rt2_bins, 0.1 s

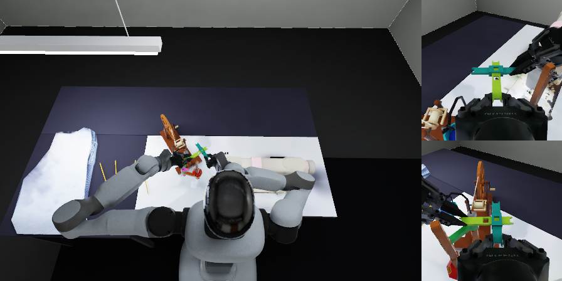R 409 81 249, 62 45 -64, 58 -81 0, 18. L 398 161 252, 48 -61 -63, -81 -59 -5, 19. Camera -170 42 1427, 50 1 -87, 1 -100 0

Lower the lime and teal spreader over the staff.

0 128 128 128 128 128 128 255 130 125 128 128 128 128 255
